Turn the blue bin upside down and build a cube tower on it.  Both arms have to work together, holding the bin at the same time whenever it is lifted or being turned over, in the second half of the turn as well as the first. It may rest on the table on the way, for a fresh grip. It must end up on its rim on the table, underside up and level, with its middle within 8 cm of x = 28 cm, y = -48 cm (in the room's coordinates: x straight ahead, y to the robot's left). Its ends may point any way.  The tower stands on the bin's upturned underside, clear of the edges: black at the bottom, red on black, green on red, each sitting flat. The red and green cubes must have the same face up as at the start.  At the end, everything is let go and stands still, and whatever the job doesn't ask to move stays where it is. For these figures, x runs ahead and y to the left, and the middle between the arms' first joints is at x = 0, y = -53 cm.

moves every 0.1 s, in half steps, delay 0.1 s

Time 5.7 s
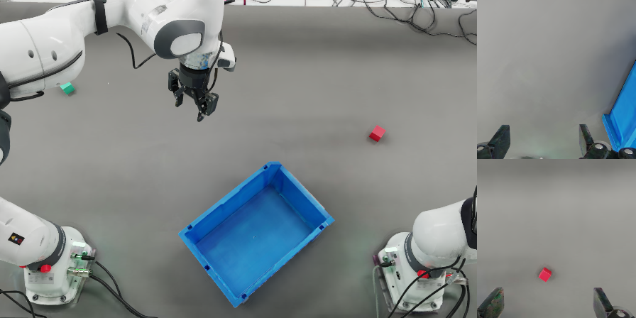C567 R625687436498600498600502497085e623631318 L460727376480595475580501441070e381634324

L570522475498510506500
L572522474498510506500
L577524470496512507500
L563518477499510507500
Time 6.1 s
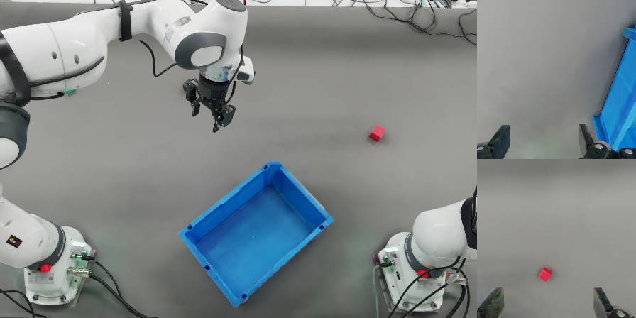C567 R625687436498600498600502497085e623631318 L471731371478594474577500436070e387637328

L569520474498510509500
L572522474496512507500
L578524469496512507500
L567520476498510506500
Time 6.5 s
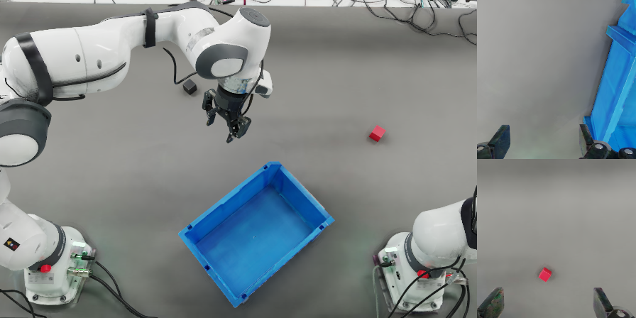C567 R625687436498600498600502497085e623631318 L480735365475593473573500431070e394643332

L570522475498510506500
L572524474498510506500
L578526469498510506500
L567522476499508507500
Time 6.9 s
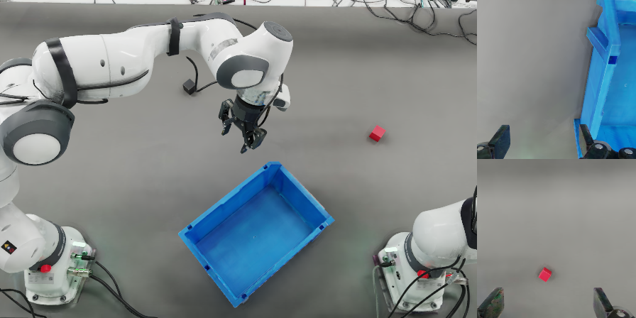C567 R625687436498600498600502497085e623631318 L489739361472592472569499428070e400649335

L566526474500506506500
L562526479500506506500
L558524481500504503500
L550520484
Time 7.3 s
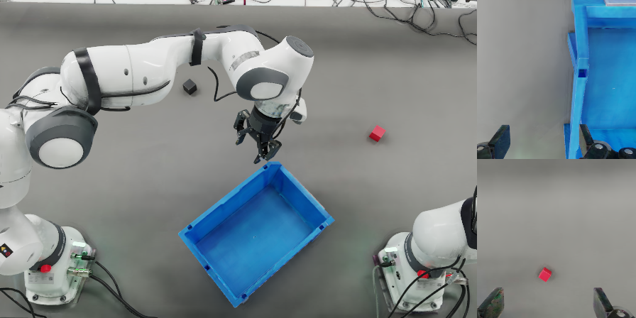C567 R625687436498600498600502497085e623631318 L498743355470591471566498425070e408656336

L542516488502502504500
L532512493
L528510495
L524508496
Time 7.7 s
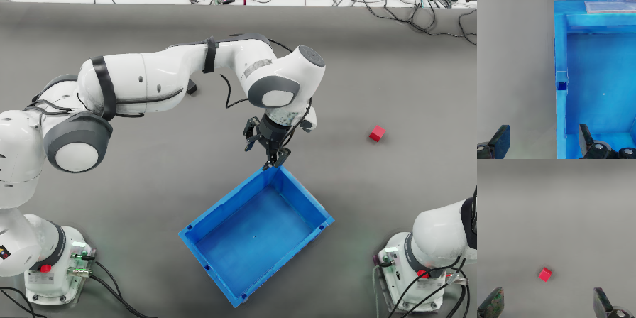C567 R625687436498600498600502497085e623631318 L503747352469591471565498424070e413662336

L520508498
L517506499
L517506499
L513504500
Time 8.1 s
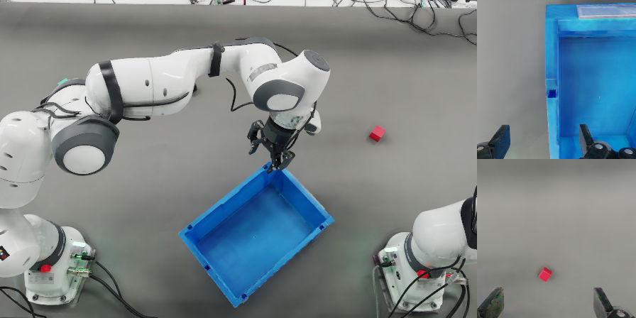C567 R625687436498600498600502497085e623631318 L506749351469591470565497424070e416665336

L510502501
L507502504
L503498505
L503498505
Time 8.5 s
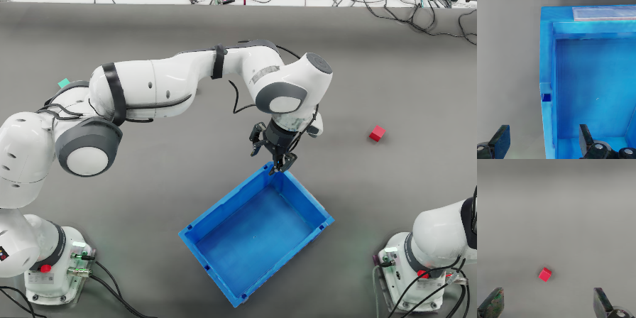C567 R625687436498600498600502497085e623631318 L507750350469590470565497424070e417666336

L502496507
L502496507
L500496506
L500496506
L500498506
L500498506
L500498506
L500498506
L500496506
L503496503
L504498501
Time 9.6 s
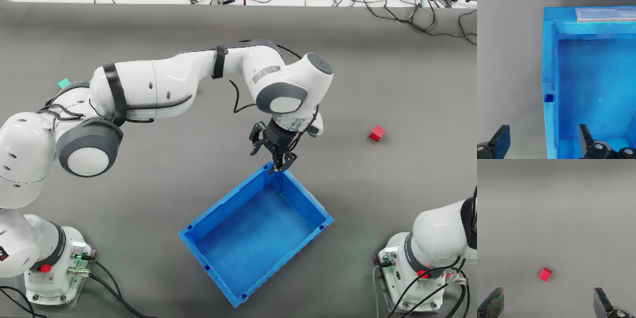C567 R625687436498600498600502497085e623631318 L507750351469591472565499424070e417666336

L504498501
hold
hold
hold
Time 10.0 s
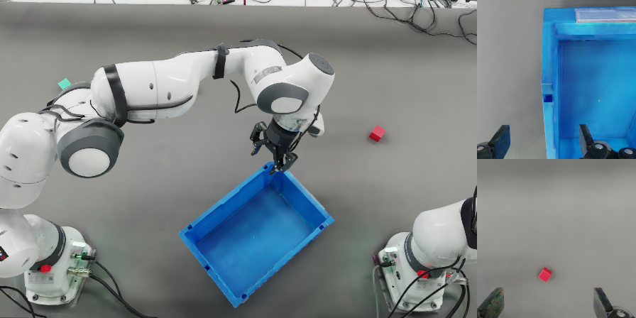C567 R625687436498600498600502497085e623631318 L507749350468591472566499424070e417666336

hold
hold
hold
hold
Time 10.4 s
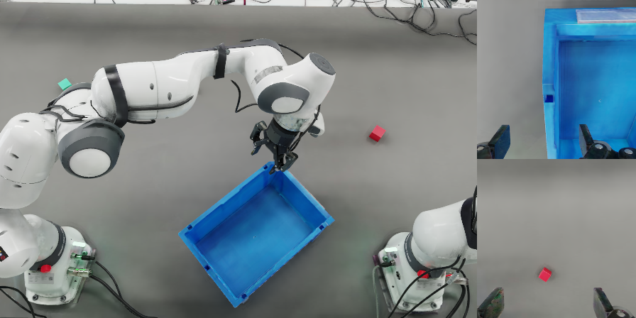C567 R625687436498600498600502497085e623631318 L507749351468591472566500424070e418667336

hold
hold
hold
L497508497500500500482
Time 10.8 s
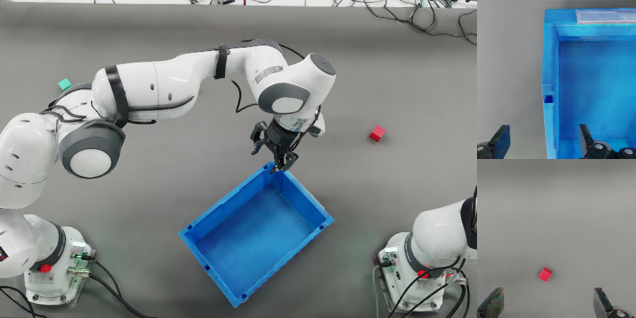C567 R625687436498600498600502497085e623631318 L508749351468591472566500424070e418667336

L495514496500500500482
L491534489500502500484
L484550484
L480566480
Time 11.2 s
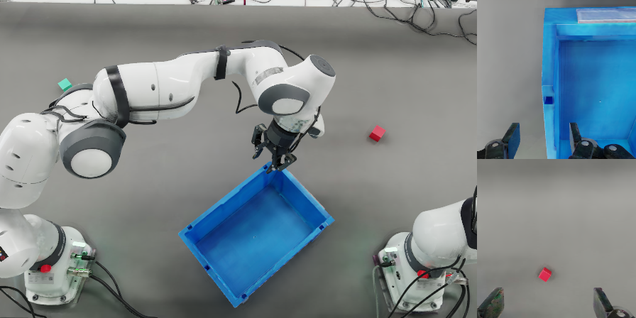C567 R625687436498600498600502497085e623631318 L507752350467590472565500424052e418667336

L475574479
L472564484
L472552490
L475530495
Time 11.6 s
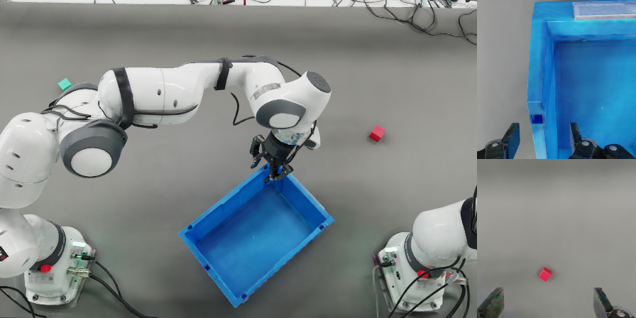C567 R625687436498600498600502497085e623631318 L506762346467590472564500424052e418668336

L482512500
L485502503
L486496504
L486496504503500497460
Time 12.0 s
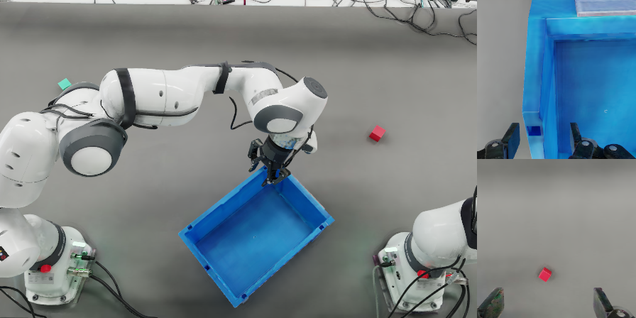C567 R625687436498600498600502497085e623631318 L505764346466590472564500424052e417668337

L486496504503500497460
L486496504503500497460
L486496504503500497465
L486496501501500496479
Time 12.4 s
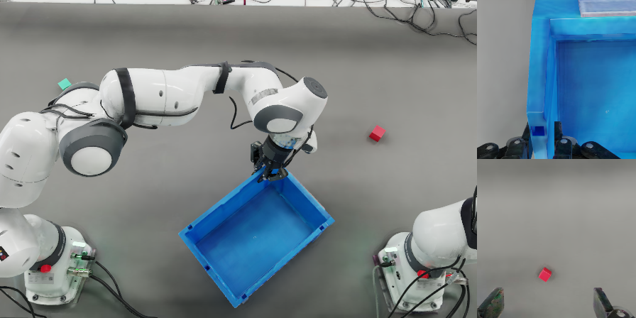C567 R625687436498600498600502497085e623631318 L505764347466590472564501423015e417667337

L488496498500500497485
L488496498500500497485
L488496498500500497485
L488496498
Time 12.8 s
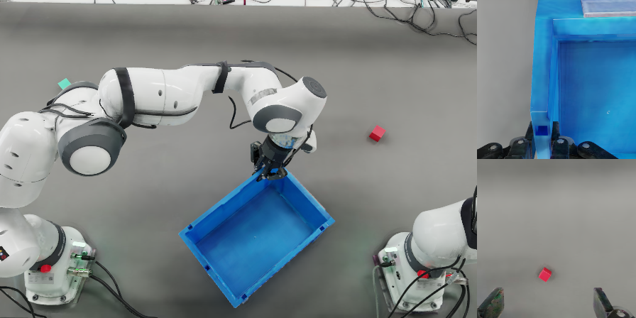C567 R625687436498600498600502497085e623631318 L505764347467590473564501423015e417667337

L488496498
L488496498
L488496498
L490492497
L491490495502500501490
R494504495500500500484 L494486495
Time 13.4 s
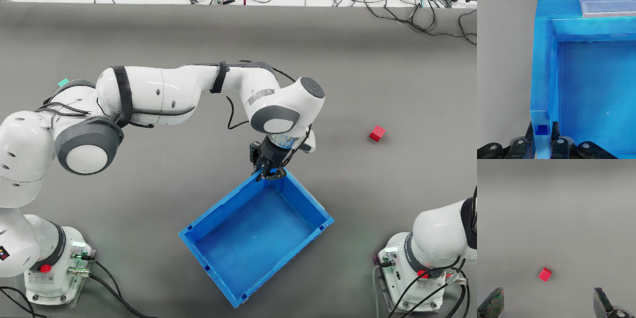C567 R625687436498600498600502497085e623631318 L504764347468591473564500423015e416665337

R486510491500500500484 L497484495503500505490
R465524476497500500485 L489486501503496505490
R446538462494502500500 L479486509503492505490
R447536461 L477488512503492505490
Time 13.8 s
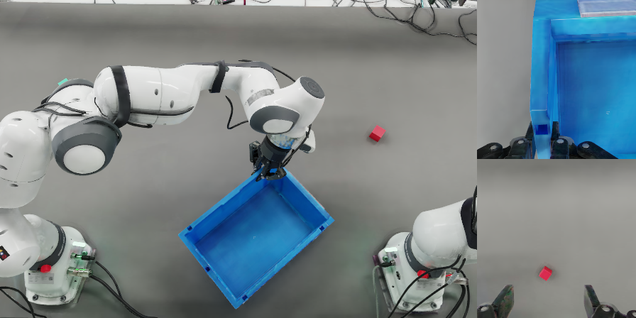C567 R623690434498600495600502498070e622631318 L504763346468591474564501424015e415664336

R439538451492506501500 L462490523502486507490
R438536443487506503500 L451492534500482506490
R432538435485508503500 L441496539500478506490
R442530441486508504500 L446496533500480503490
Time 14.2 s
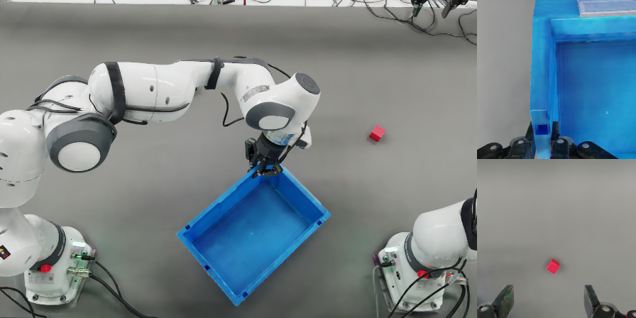C567 R614697430498599489600501497070e621631318 L499762350468591473568502427015e412661337

R436530439485508506500 L438496534500478503490
R432530435481508507500 L432494532500474503490
R426536430475510508500 L423494532500470503490
R437528442479510506500 L433492527500474503490
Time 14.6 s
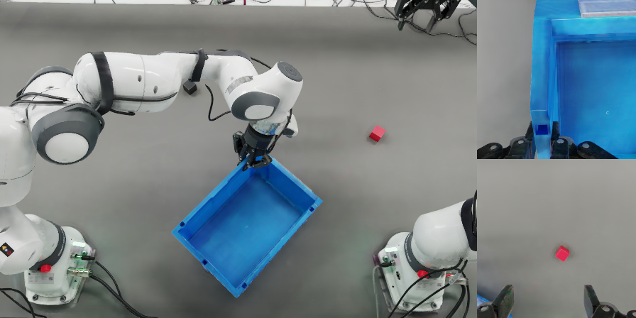C567 R606703423497598480600502495070e620631318 L491763355471591470575502434015e406656339

R436532446479510506500 L428492523500472503490
R431536448476510506500 L425492518500470503490
R424544444474510507500 L419492516500466503490
R435538456476508506500 L430492512500472503490
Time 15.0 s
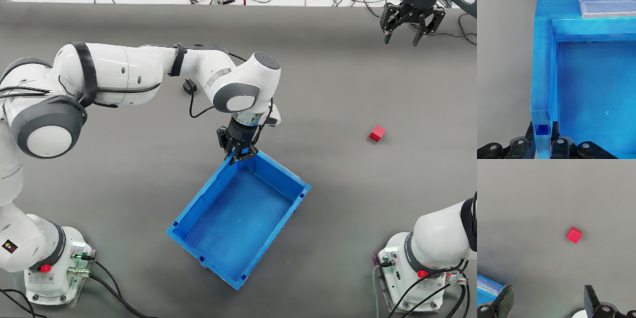C567 R597708415494595470600503491070e619632319 L481763359475591466583502444015e399650339

R432538456476508506500 L427490506500470503490
R429538454475510505500 L426490498500468503490
R423540449472512505500 L421490494500464503490
R435534456478510505500 L434488494500468503490
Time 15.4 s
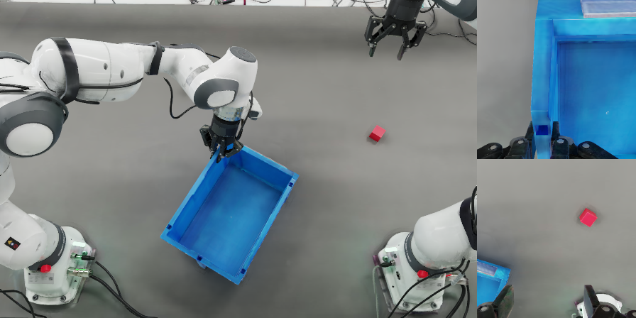C567 R588714410491591460599504488070e617633322 L471763360479590463589502455015e392644336

R434536455476510506500 L437488491502470501490
R430536452475510505500 L442488488502472501490
R423538446472510505500 L443488484500470500490
R435532456476508504500 L455488486500476500490
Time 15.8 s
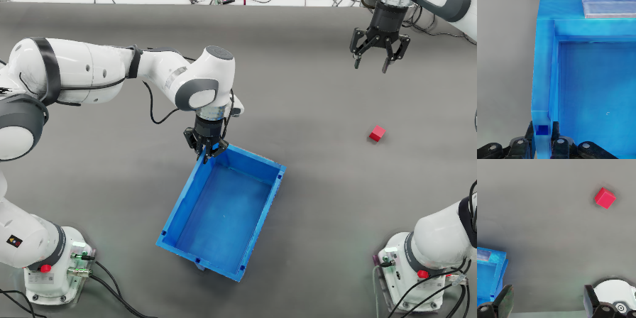C567 R579720404488586450599505485070e615634326 L462763359483590461594503466015e387639332

R432534454475508505500 L466488487501480498490
R430534452473510504500 L476490491501484498490
R423536446472512505500 L484490492500484497490
R435530456476510504500 L490490494498486499490
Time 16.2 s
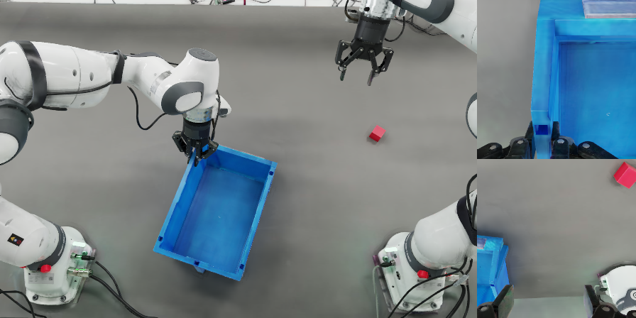C567 R570726398486580441598504482070e613637330 L456764357486591461596503472016e383636328

R434532455475508505500 L497490497497490497540
R430532452473510504500 L503490500497492497540
R421534447471510504500 L506490502498494496540
R435528456475510502500 L510490501498494496540
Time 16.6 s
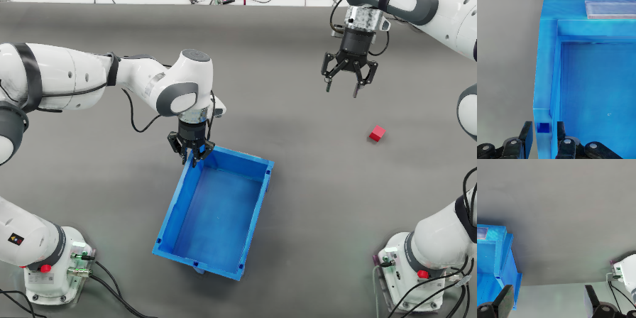C567 R562731393483573434598504479070e612639333 L454764357487591460597503474032e382635327

R434530455473508504500 L512490495498496496532
R430530452473510504500 L514490493497496497520
R423534449471510504500 L515490492497496497508
R435526456475508502500 L515490492497496497500
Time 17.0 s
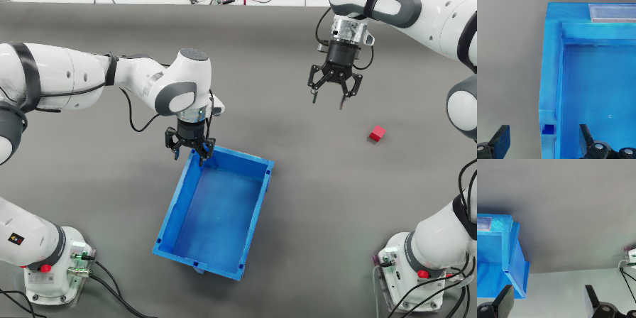C567 R552737386479564426597503476070e609642338 L454764358487591461597503475070e382635327

R434530455476508504500 L515492494494496498500
R431530455477508502500 L515492497491498498500
R423534451476510504500 L517494499487498500500
R435528459482508503500 L518494500487498500500
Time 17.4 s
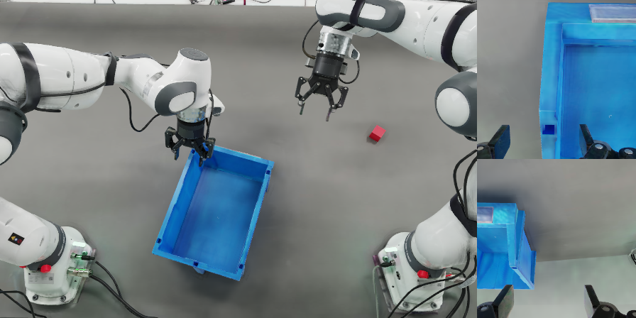C567 R543742379477555420596502474070e606646343 L453764358487591461597503475070e382635327

R431534458486508501500 L520494504479498500500
R429538457489508501500 L526498509472500502500
R422540453492508501500 L531500516466500503500
R434532458493506499500 L536506517467502501500
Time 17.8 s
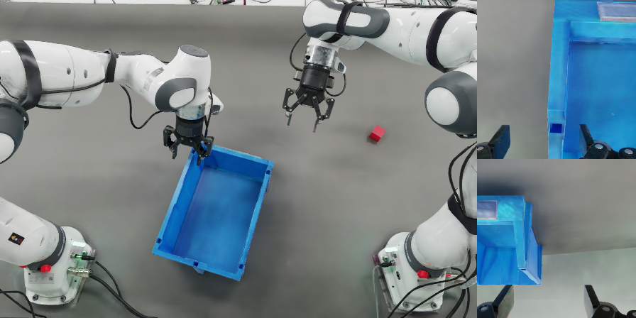C567 R534748374476550417596501473070e603649345 L452763359485588456597505476070e382636330

R435536456496506499500 L539510519463502500500
R435536456496506499500 L537510521459504502500
R434538455497508500500 L536510522459504502500
R447530461497506500500 L536508522465504502500
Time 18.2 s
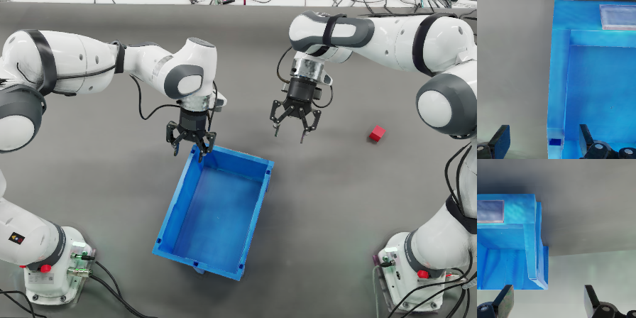C567 R527753369476550417596501473070e600651346 L453764361482582446597505475070e385641337

R454528464497506500500 L536510525462504502500
R460522469496506499500 L533510525459506502500
R464520475497508500500 L532508527459506502500
R470514480497508500500 L532510524466504500500
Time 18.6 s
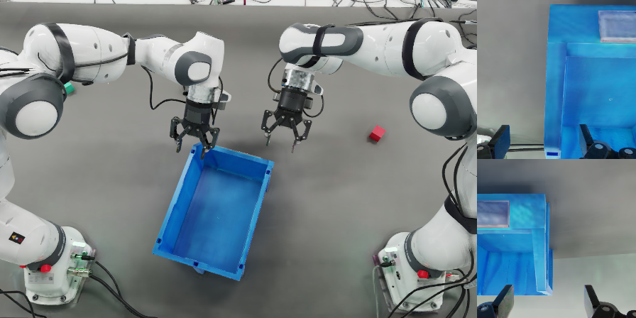C567 R521758364476549416596501473070e597652347 L454764364479573435596505474070e389650346

R477508484498508499500 L532512524467504501500
R483502489498506499500 L529510522467504501500
R485498490497506500500 L526508522467504501500
R486498491497506500500 L525510523467504501500
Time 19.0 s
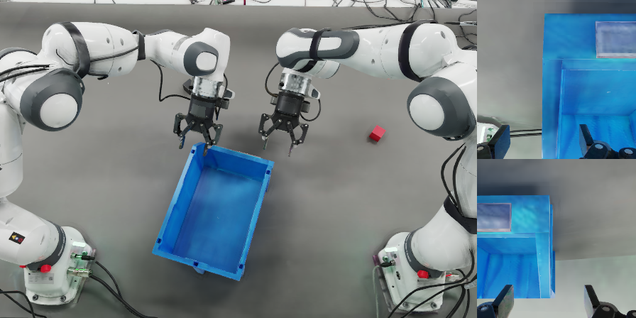C567 R520760362476549417596501473070e597653347 L456765367476563426596504472070e393661355

R486498491497506500500 L525512523467504501500
R486498491497506500500 L526514522467504501500
R486498491497506500500 L526514516476504501500
R486498491497506500500 L525514511482504500500
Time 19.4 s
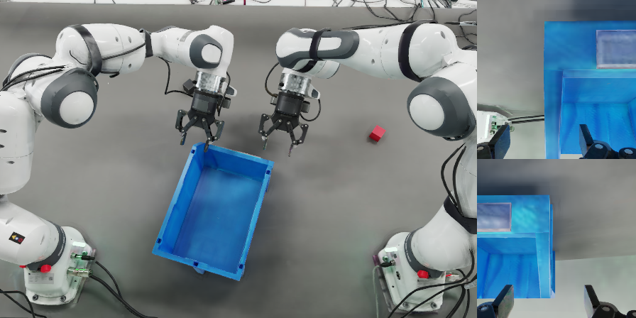C567 R519760362475549416596501472070e597653347 L457766370474553419596503471070e395670360

R490498494 L523510504486502498500
R494498495 L518504500490502499500
L517502499491502498500
L515502497493502499500
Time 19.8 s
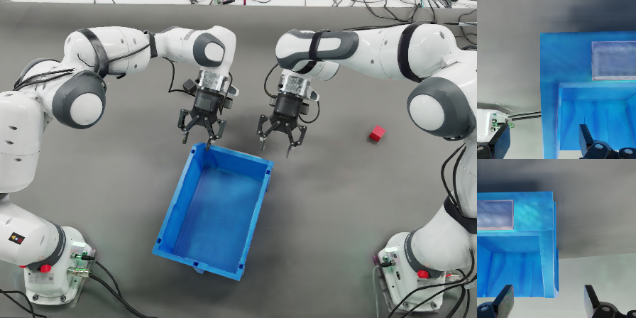C567 R518760361474548416596501471070e596653347 L458767371474551418596502471070e397675362

L514502496493502499500
L512504495493502499500
L512504495493502499500
L512504495493502499500
L512504495493502499500
L512504495493502499500
L512504495493502499500
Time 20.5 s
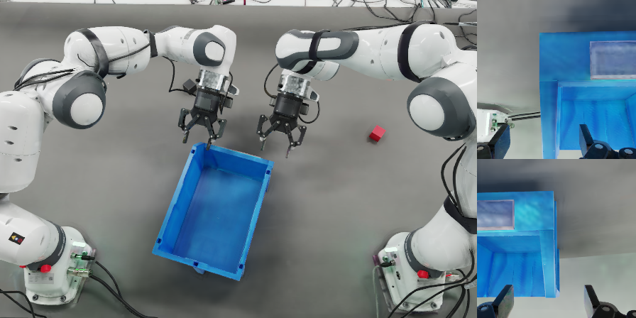C567 R518760361474548416595501470070e596653347 L458766371474551418596502471070e397676362

L512504495493502499500
L511506499494500498500
L509504502
L505502504
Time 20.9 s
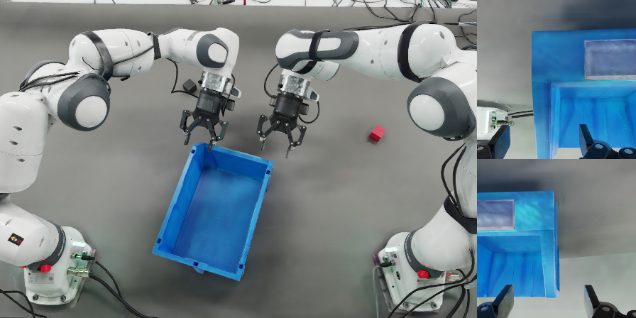C567 R518760361474548416595501470070e596653347 L459767370473549417595502470070e399678362

L500498506
L500496506
L500496503
L500496503
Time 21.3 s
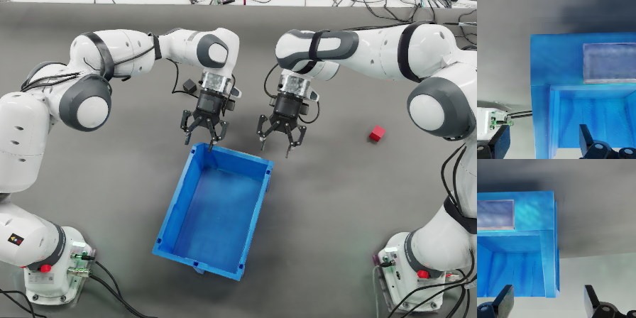C567 R518760361474548416595501470070e596653347 L459767370473549417595501470070e399678362

hold
hold
hold
hold
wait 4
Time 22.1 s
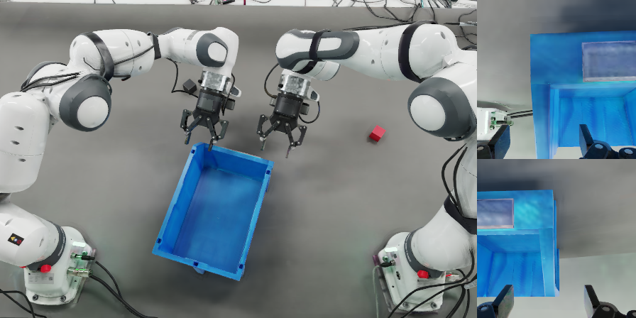C567 R518760361474548417595501470070e597652346 L459767371474549417595500470070e399678362

hold
R498506496 L500502494500500500482
R495510491 L498506490500500500482
R489522475500500500482 L494510479500500500484
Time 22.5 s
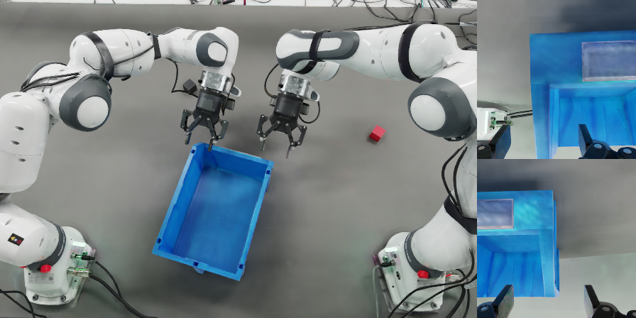C567 R518760361474548417595501470070e597652346 L459767371474549417595500470061e399678362

R485532462500498500482 L489516470
R482538453500498500483 L489518467
R483536452 L489516470
R483534457 L489508475
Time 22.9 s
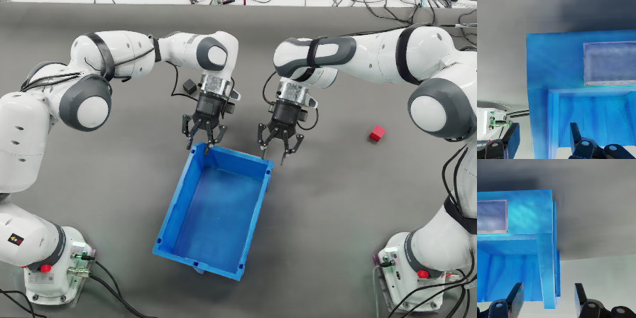C567 R516764355473548417595500469052e596652346 L459769368474547416595500470052e399678362

R487526468 L490502481
R489522475 L492498485
R490518478 L492496488
R490516481 L492496491
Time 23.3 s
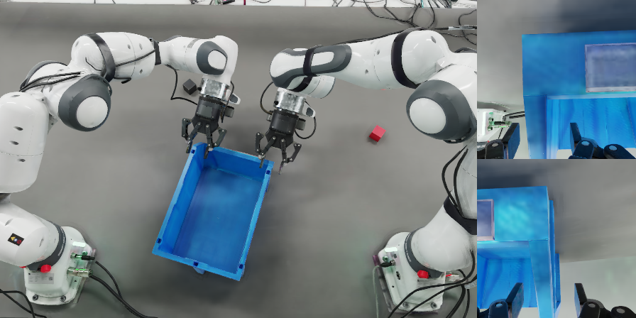C567 R515767351474548417595498469052e595652345 L458770366473547416595500470052e399678362

R490516481502496504500 L494496492
R490516481502494504500 L494498492
R490514481502494504500 L494498492
R490514484502494504500 L494498492
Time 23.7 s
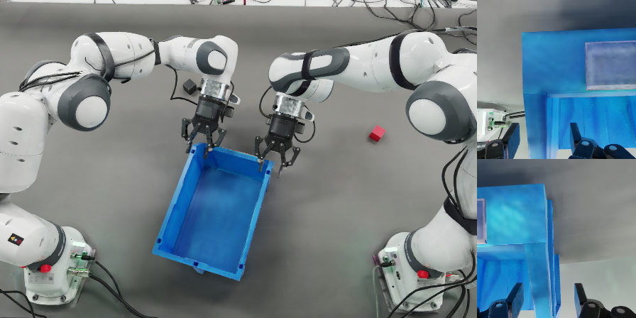C567 R514769349474548416595498469052e594652345 L458770366473547416595500470052e399677362

R491512489502496504500 L494498492
R492510494500496506500 L494498492
R493508496500496506460 L492496491503498500460
R494508498500496506460 L489496491502498501460
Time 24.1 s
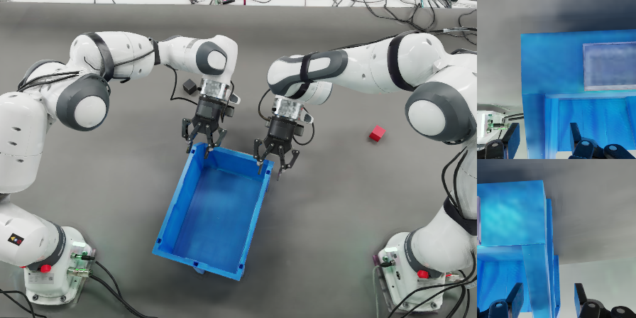C567 R514769347474548416595498469051e594652345 L459770366474549417595500470051e398676361

R494508498502496507460 L491498492499498502460
R494508498502496507464 L494502495499500502465
R495508496502496504479 L497506495499500502480
R498508496502494504484 L495506496499500502484
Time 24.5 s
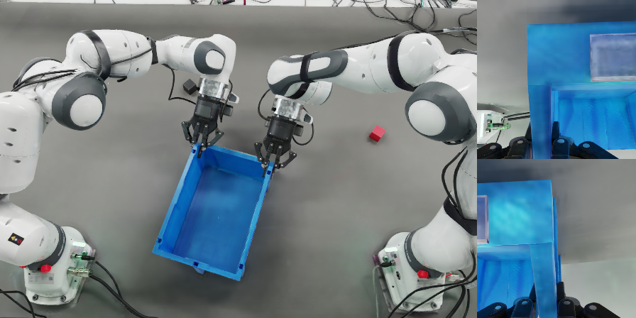C567 R513769348473548417595499469016e594652345 L458769366475549417596500471016e397674361

R498508496502494504484 L495506496499500502484
R498508496502494504484 L495506496499500502484
R498508496502494504490 L495506496
R498508496502494504490 L495506496
R498508496 L495506496
R498508496 L495506496
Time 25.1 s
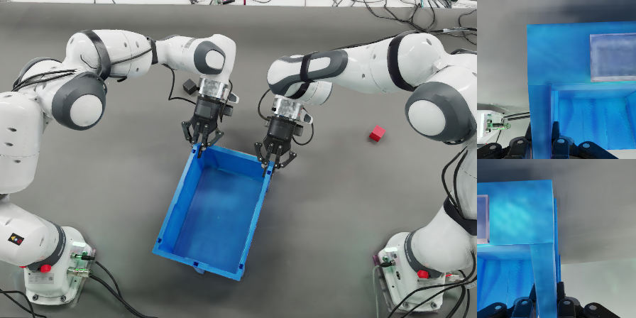C567 R513769348473548417595499469016e594652345 L458769366475549417596500471016e397674361

R498508496 L495506496
R498508496 L495506496
R498508496 L495506496
R498508496 L495506496
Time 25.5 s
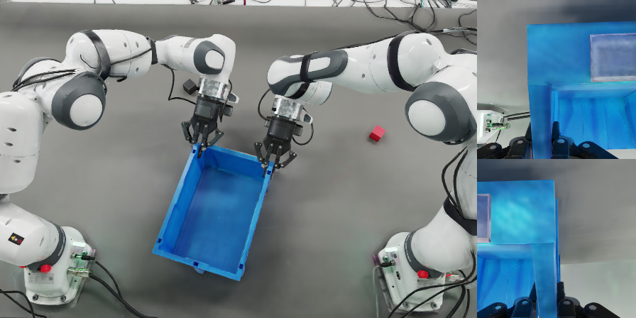C567 R513769348473548417595501470016e594652345 L458769366475549416596500471016e397674361

R498508496 L495506496
R498508496 L495506496
R498508496 L495506496
R498508496 L495506496
R499494504 L496492502
R500482513501498498490 L497480510502500501490
R500448534505496497490 L496446530506500500490
R501416555508496496490 L496412549508498499490
